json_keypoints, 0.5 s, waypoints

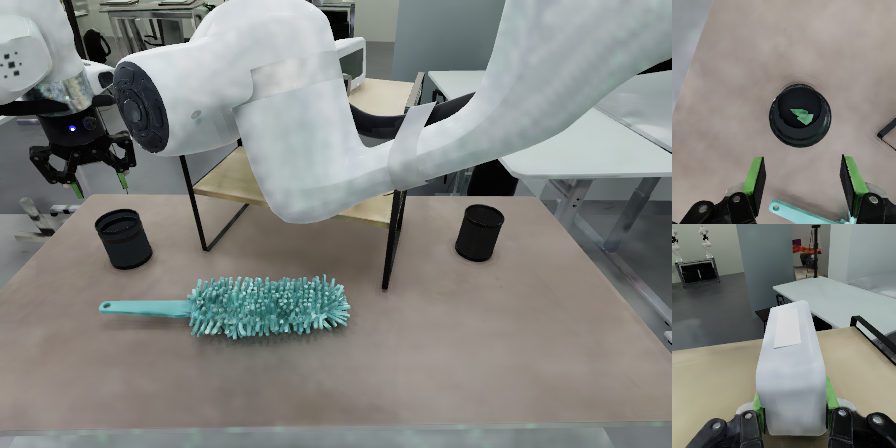R 509 -13 514, 88 -44 -18, -45 -89 0, 46. L 502 386 324, 19 10 -98, 49 -87 0, 65. Camera -74 -9 674, 80 -3 -60, -3 -100 2
{"right": {"points": [403.0, 39.7, 534.9, 523.4, 16.5, 513.6, 493.9, -42.6, 513.8]}, "left": {"points": [478.9, 373.7, 440.7, 522.8, 349.1, 323.6, 480.9, 423.6, 323.5]}}

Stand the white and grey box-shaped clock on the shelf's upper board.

{"right": {"points": [404.7, 39.0, 528.1, 530.4, 26.3, 507.4, 490.8, -53.6, 507.8]}, "left": {"points": [479.3, 373.8, 440.7, 522.5, 349.3, 323.6, 481.3, 423.1, 323.4]}}
